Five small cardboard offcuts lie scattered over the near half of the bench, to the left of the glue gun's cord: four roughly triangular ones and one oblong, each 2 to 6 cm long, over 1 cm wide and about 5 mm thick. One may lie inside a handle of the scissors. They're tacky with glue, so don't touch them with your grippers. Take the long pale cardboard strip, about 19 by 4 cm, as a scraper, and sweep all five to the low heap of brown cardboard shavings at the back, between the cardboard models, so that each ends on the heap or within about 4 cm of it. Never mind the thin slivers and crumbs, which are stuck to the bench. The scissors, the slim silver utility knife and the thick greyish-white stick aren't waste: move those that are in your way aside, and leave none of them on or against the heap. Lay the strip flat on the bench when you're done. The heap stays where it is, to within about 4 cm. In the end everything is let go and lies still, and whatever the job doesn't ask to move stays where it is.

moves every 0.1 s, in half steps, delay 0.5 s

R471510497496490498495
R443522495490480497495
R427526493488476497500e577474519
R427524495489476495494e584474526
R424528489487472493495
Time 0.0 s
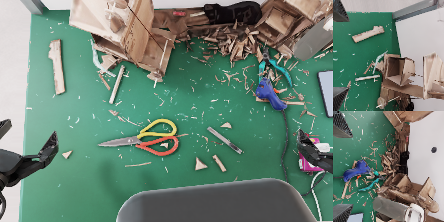C578 R592661282478560577596500528108e588613151 L425660280519561577597502475108e438621151

R424526491487474495500
R425522497491474495494
R425522497491474495495
R425522495491474493500
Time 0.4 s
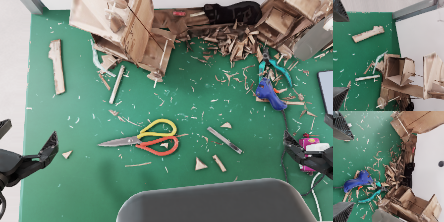C578 R582664282471565570592499539103e596612154 L425660280519561577597502475108e438621151

R423520497491474493493
R423518497491474495495e551538603
R426518501493474495500e543538610
R430522500495474491494
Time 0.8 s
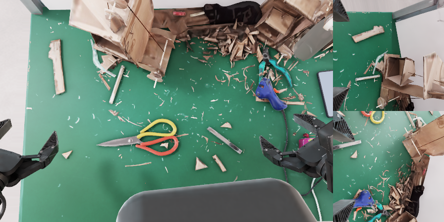C578 R566671279462573556582500557097e611614165 L425660280519561577597502475108e438621151

R426520501495474491495
R426518501493474493500
R426516503495476493493e480550623
R424516503497476492494e472542622
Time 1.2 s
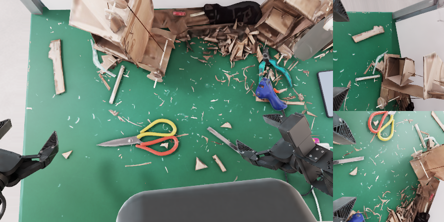C578 R553675278457578545573500568091e619620181 L425660280519561577597502475108e438621151

R428518505497474490500
R428520503495474491494
R432520508497474488495
R434522506497476488500
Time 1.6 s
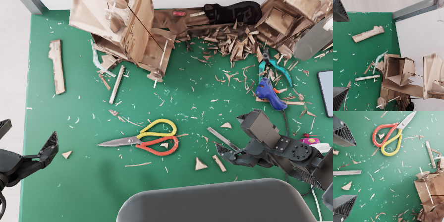C578 R540681276456584533560501580086e620630203 L425660280519561577597502475108e438621151

R432522502497476488494
R430522500497474488495e440486608
R432522500499474488500e435482600
R434522500501474488494
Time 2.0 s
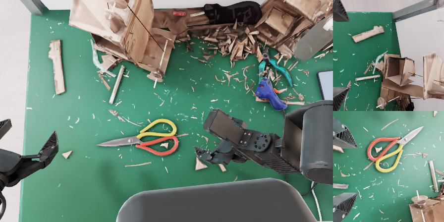C578 R525685275457588521546501589079e614635228 L425660280519561577597502475108e438621151

R431524496499474488494
R431524496499476488500e416476574
R433524498500476486493e414468571
R433524498500474486495
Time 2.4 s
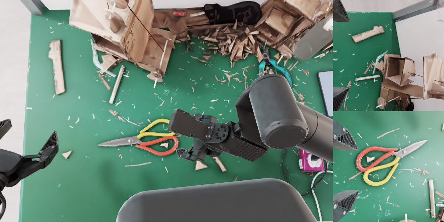C578 R511690275461592512530501595073e603633250 L425660280519561577597502475108e438621151

R437520499501476488500
R462512501501486492500
R470510502501488494495e458462533
R470514500501488494495e458454537
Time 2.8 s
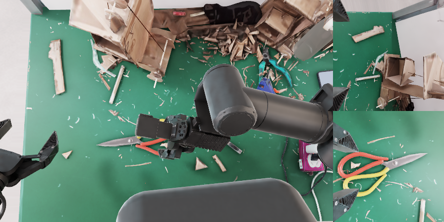C578 R498695274468595504514500599067e588630265 L425660280519561577597502475108e438621151

R472512503503488494500
R480510500501490494500
R482508502502492496500
R484506502502494496500e472462521
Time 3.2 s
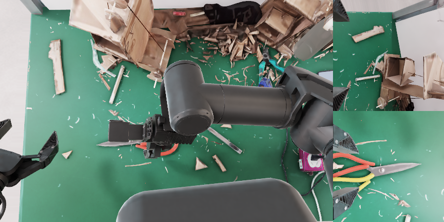C578 R487699273474597500500501600063e573625274 L425660280519561577597502475108e438621151

R488504501e475456523
R493504509503496496500
R495504505
R490504501500496498500
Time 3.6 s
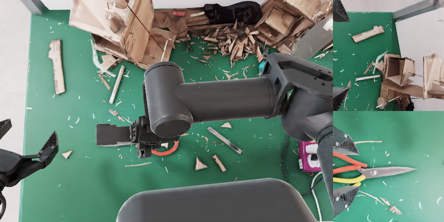C578 R481701273478597498493500600059e566619279 L425660280519561577597502475108e438621151

R490504501500496498500e481472512
R492502503e483470512
R501502506
R502502504
